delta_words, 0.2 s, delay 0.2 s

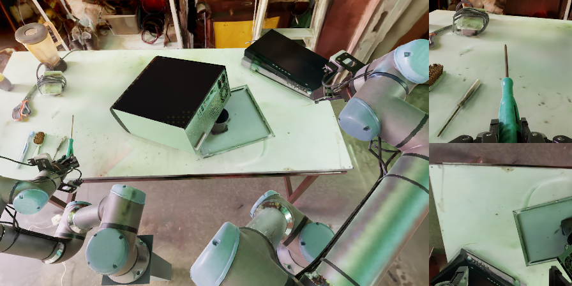R 349 583 492, -5 88 46, -100 -2 -6, 87. L -586 926 466, -14 60 79, 98 -4 20, 25. Camera 995, 1 86 50, 100 -1 0

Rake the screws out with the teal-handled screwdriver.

L right 25 up 106 near 35 tipaway 10 ccw 14 tipright 4 close 25
